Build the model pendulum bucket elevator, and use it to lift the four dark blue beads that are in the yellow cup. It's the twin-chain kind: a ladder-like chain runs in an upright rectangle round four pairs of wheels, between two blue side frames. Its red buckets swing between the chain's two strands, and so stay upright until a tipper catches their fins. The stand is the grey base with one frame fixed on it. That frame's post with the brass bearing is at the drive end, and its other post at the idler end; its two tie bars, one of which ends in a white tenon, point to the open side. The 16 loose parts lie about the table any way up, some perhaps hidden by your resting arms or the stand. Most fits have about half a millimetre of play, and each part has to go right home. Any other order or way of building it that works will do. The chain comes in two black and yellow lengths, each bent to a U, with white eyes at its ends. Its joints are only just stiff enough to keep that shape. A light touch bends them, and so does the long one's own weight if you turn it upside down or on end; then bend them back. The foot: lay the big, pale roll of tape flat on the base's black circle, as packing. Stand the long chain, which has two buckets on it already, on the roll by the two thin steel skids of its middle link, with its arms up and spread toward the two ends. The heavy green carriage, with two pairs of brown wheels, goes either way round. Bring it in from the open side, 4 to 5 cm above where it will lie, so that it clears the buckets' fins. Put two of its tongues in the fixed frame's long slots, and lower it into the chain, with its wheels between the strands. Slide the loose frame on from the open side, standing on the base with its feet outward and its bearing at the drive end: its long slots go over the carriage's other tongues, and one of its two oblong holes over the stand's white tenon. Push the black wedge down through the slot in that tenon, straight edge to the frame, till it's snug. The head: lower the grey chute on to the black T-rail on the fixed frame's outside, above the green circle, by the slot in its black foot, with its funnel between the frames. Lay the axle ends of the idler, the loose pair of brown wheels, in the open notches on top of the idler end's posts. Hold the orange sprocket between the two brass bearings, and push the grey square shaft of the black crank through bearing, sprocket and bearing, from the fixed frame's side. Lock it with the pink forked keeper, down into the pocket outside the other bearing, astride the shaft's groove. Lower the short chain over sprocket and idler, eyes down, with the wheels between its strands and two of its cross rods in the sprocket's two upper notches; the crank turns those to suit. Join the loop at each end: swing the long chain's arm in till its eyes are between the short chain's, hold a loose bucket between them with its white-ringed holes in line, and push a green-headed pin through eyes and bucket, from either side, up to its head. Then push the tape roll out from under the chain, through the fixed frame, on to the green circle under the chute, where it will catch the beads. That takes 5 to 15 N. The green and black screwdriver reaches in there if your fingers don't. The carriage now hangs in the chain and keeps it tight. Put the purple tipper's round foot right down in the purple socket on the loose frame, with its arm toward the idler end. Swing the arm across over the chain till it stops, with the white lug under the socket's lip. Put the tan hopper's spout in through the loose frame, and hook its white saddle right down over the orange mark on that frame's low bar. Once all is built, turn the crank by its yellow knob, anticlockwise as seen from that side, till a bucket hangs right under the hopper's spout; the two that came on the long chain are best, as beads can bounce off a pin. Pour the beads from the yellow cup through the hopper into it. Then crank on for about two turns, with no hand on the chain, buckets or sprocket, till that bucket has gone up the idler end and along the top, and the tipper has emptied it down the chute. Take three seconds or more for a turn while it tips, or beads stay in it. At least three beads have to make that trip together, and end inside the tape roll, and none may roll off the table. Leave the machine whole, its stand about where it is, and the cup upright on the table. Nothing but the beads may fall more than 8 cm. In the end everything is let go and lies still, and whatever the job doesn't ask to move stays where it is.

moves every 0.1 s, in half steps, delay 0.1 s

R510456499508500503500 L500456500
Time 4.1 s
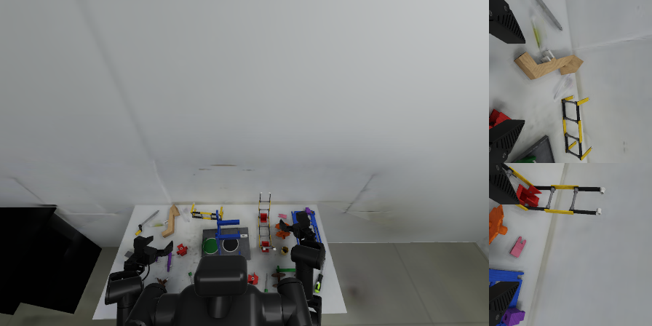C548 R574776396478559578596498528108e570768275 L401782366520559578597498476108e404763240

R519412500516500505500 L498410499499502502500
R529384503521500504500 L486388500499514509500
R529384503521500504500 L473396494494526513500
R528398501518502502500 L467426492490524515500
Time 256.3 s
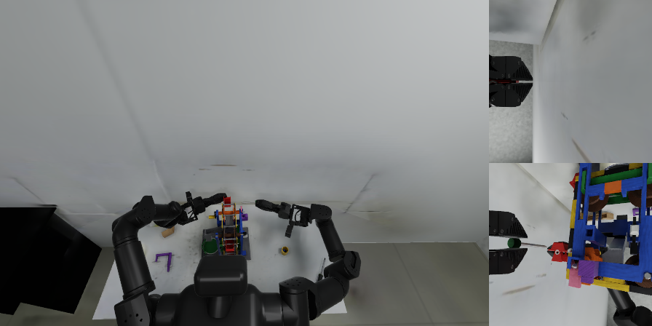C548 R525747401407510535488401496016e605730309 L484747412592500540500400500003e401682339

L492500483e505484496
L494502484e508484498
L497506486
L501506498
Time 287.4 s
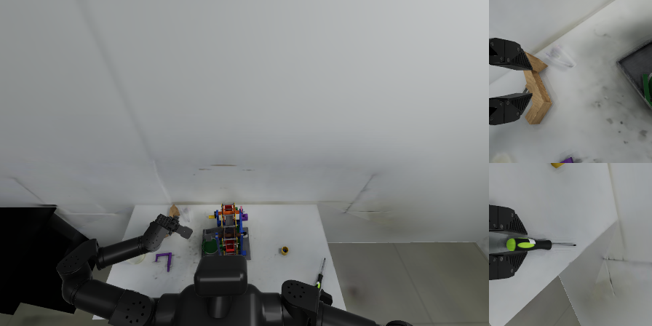C548 R602795306535566567589500454025e617689246 L409777384480585549454536419037e360704301

hold
Re503502509
Re503502509
hold
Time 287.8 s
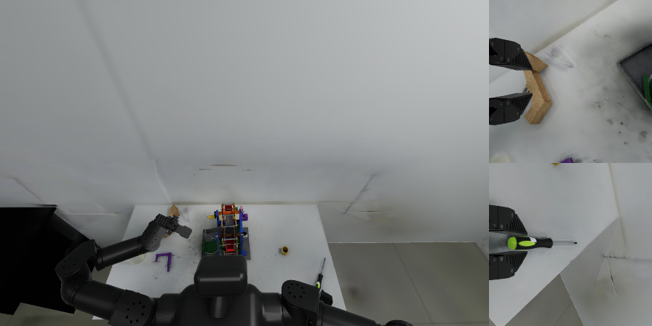C548 R602795306536566566588500452025e617689246 L409777385481585549455536419037e360704300

hold
hold
R507510512500500500511
R511520524500500500511
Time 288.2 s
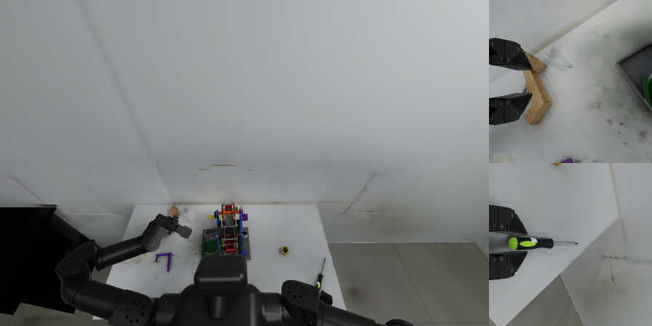C548 R602795306536566566588500453025e617689247 L409777385481585549455537419037e360704300

R506512523502498501509
R506512520
R509516515
R507514519
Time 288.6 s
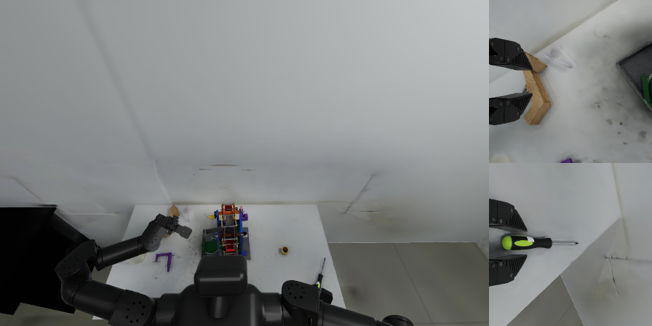C548 R604799309535566566588500453036e618692250 L409777385481585549454537419037e360704300

R502508511
R503506509
R503508509
R504510512
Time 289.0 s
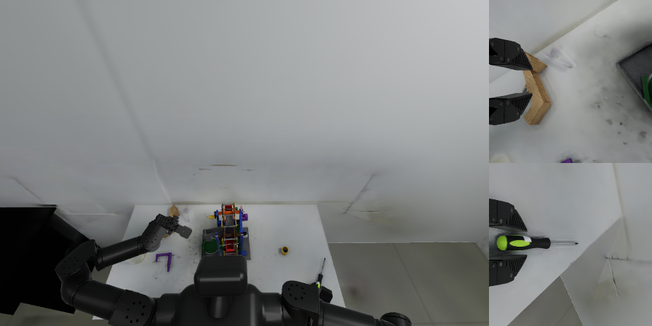C548 R605801311535566566588500453036e619694252 L409777385481585549454537419037e360704300

R506510513e508514524
R504510512e507514526
R503508507
R501502503
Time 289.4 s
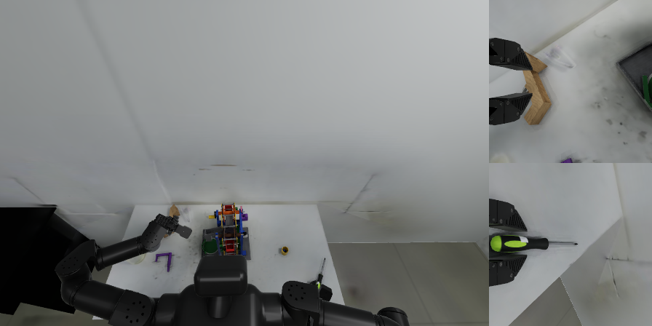C548 R606803314535566566588500453036e620696255 L409777385481585549454537419037e360704300

hold
hold
hold
R500500500500502500463
R499500502500500500463
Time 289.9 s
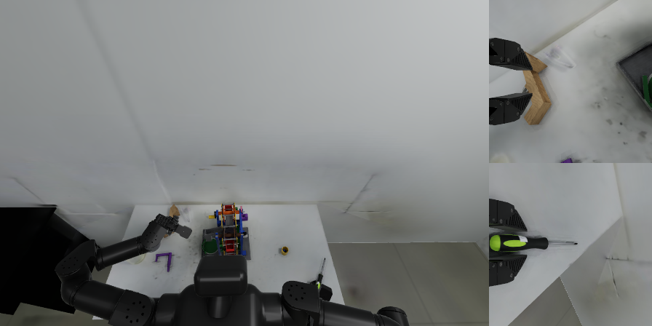C548 R607803314535566566588500453032e620696255 L409777385481585549454537419037e360704300

R496500502500500500472
R499500502500500500475
R500500500500500500475
R500500500500500500475
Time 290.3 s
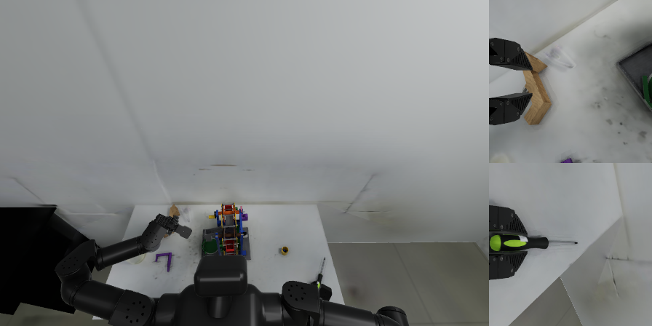C548 R606803314535566566588500453025e620695255 L409777385481585549454537419037e360704299

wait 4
R501474498 L491508496495490489500
R500450500 L483516493491480477500
R494440506500492500490 L471514497492474473500
R488440514500486500490 L471514497492474473500
R482460524499476497490 L472514499489474473500
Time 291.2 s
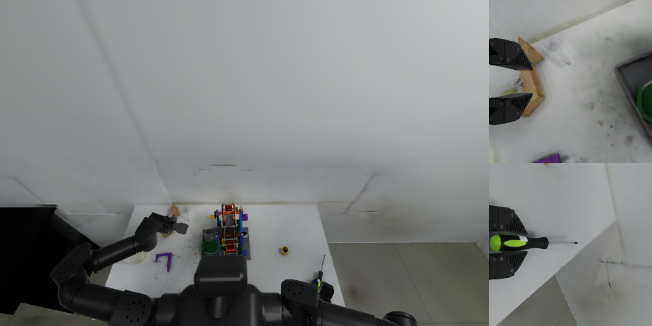C548 R605794315532566568590501457025e618686251 L407781383490591541471537412037e359704296

R472478532499466497490 L472516499489476473500
R467488536501460498490 L469514499492476473500
R469490537501462498490 L469516496492474473500
R471494536499462497490 L471516497490474475500
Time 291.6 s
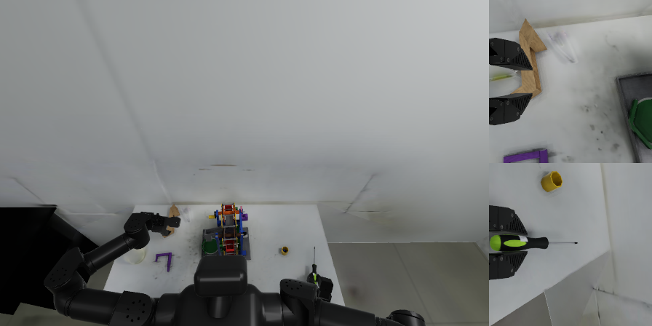C548 R598789322515566574598501479025e616677252 L403784382503594533494533406037e357704292

R470494538499462497490 L471516497489476473500
R472494539501462496490 L469516496489476473500
R472494539502462497490 L466516497490474475500
R472494539501462498490 L469518496490474475500
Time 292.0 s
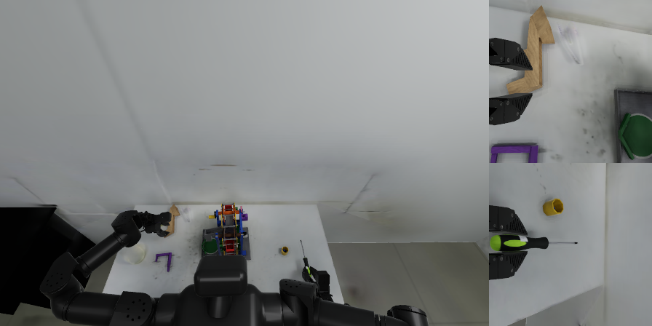C548 R591788330495565575600500507025e616673254 L399787381517595527516524404037e357704289

R472494539501460498490 L470518495489474473500
R472492539502460497490 L470520495489474473500
R472494539502462497490 L468520494489476473500
R469494540501462498490 L468522491489476473500
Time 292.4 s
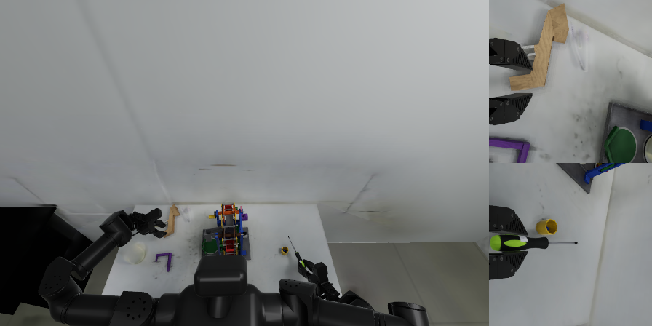C548 R584787337474565571594499535025e616671257 L395790380532592524536512408037e356705287

R470494542501462498490 L468524491489474473500
R470492542502462497490 L476518493493484486500
R470492542502462497490 L484510495497494498500
R469492544503462499490
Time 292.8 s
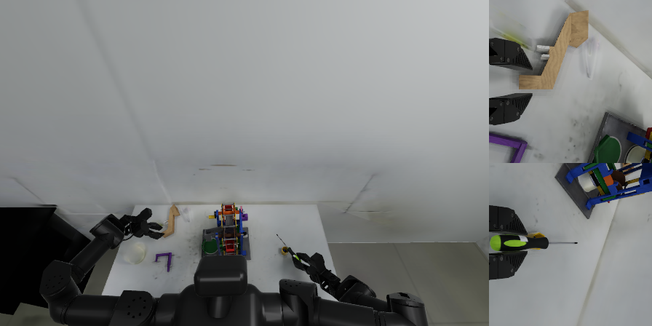C548 R576786344456565562581499559025e618673261 L390793379542588524549501413037e356706286

R469492544503462499490
R469492544504462498490
R469492544504460498490
R468494546503462499490
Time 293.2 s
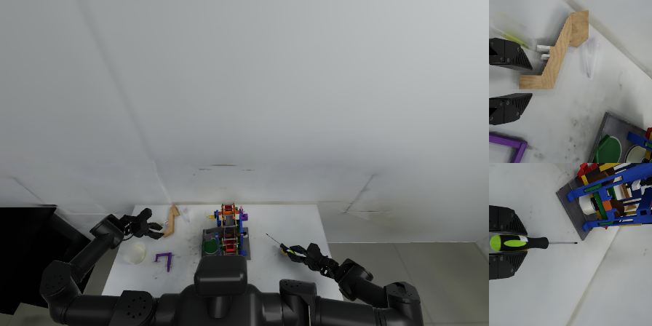C548 R569785351441565547561498579025e620678266 L390793379541588524549501413037e356706286

R469494547503462499490
R470502545501462498490
R472508546501462498490
R470516545502462501490
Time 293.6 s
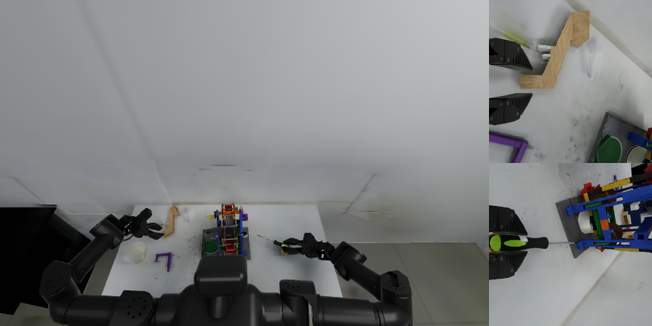C548 R563786358430566528536498593025e622688275 L390793379541588524549500413037e356706286

R469522547502464501490
R469528544499464502490
R468530546499462502490
R462530540500470500490
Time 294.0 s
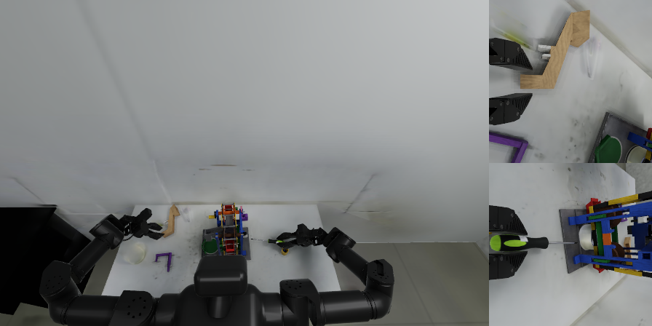C548 R556791365425565507509500600025e621703287 L390793379541588524549500413037e356706286

R457524532502480501490
R464518519499484502490
R480510513500490500490
R481506507
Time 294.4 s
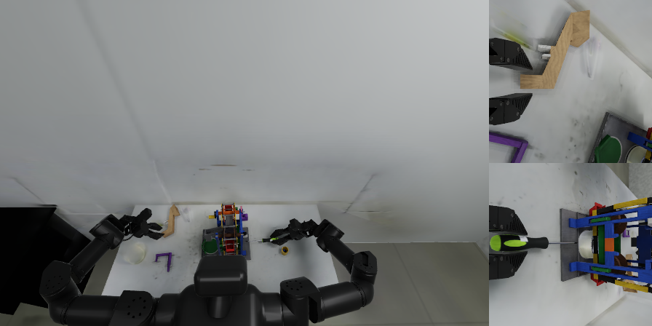C548 R549796369424565496495501600025e617713298 L390793379541588524549500413037e356706286

R482506502
R477506499
R481506497
R485504497
